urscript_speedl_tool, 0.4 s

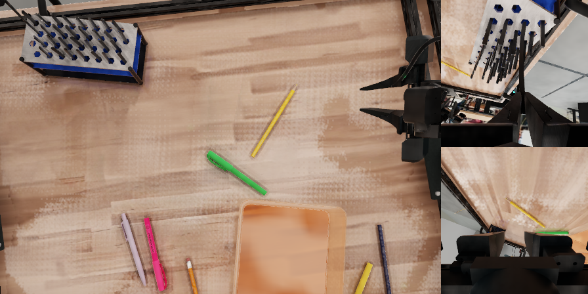R 245 582 148, -77 61 16, 8 34 -94, 30. L -334 503 280, 68 72 13, -34 15 93, 3. Camera 699, 0 99 12, 100 0 0

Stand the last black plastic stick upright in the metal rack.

speedl(in_tool([0.000, 0.000, 0.000, 0.00, 0.00, 0.00]), a=5) # right
rq_move(160) # right
speedl(in_tool([0.045, 0.011, 0.048, 0.00, 0.00, 0.00]), a=5) # left
rq_move(255) # left
